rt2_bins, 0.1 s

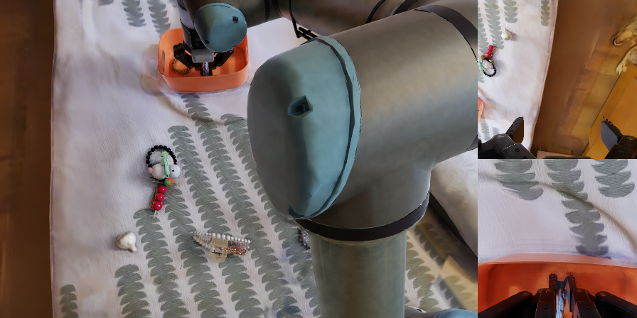R 684 -146 52, 0 0 -100, 29 96 0, 14. L 375 321 430, 48 1 -88, 1 100 2, 88. Camera 144 3 760, 39 -17 -91, -39 -92 0

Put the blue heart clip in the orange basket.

0 128 128 130 128 128 128 255 128 128 128 128 128 128 0
